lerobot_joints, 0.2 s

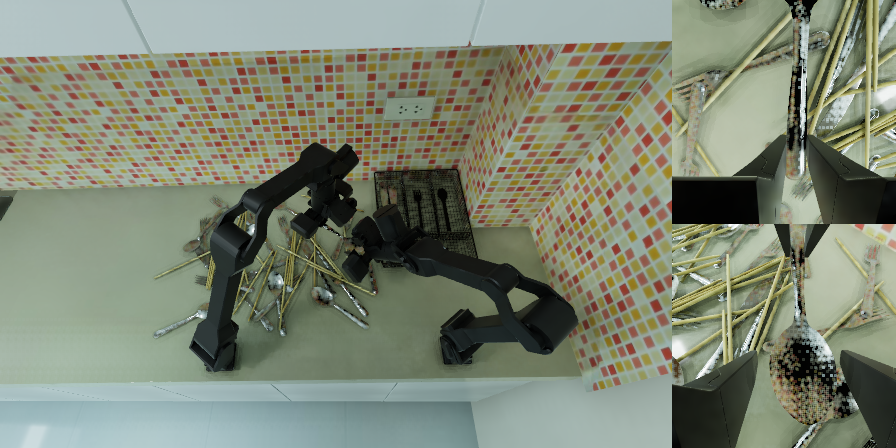R joints 37 73 31 -1 -11 -10, 252 -52 87, 46 58 -67, 78 -62 0, 56. L joints -39 123 108 -78 -4 90, 325 33 95, 1 7 -100, -78 62 4, 11. Camera -192 -15 896, 54 1 -84, -2 -100 -3
{"right_j1.pos": 36.7, "right_j2.pos": 73.3, "right_j3.pos": 31.3, "right_j4.pos": -1.2, "right_j5.pos": -11.3, "right_j6.pos": -10.3, "right_grip.pos": 65, "left_j1.pos": -38.8, "left_j2.pos": 123.1, "left_j3.pos": 108.5, "left_j4.pos": -77.5, "left_j5.pos": -3.6, "left_j6.pos": 89.8, "left_grip.pos": 13}

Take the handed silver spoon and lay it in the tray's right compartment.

{"right_j1.pos": 36.8, "right_j2.pos": 74.3, "right_j3.pos": 31.3, "right_j4.pos": -0.2, "right_j5.pos": -11.2, "right_j6.pos": -10.1, "right_grip.pos": 19, "left_j1.pos": -38.8, "left_j2.pos": 123.1, "left_j3.pos": 108.5, "left_j4.pos": -77.6, "left_j5.pos": -3.6, "left_j6.pos": 89.8, "left_grip.pos": 0}
